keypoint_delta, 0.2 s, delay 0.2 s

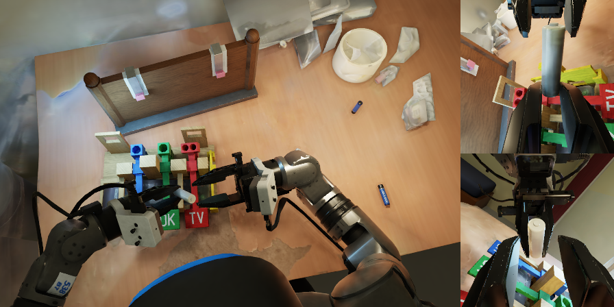R -46 540 130, -96 -8 -28, -18 -61 77, 30. L -91 563 135, 78 38 49, 18 62 -77, 13. Camera 687, 0 94 34, 100 0 0

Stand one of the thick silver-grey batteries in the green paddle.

R490498497502505495499499501 L500500500498492510502508490
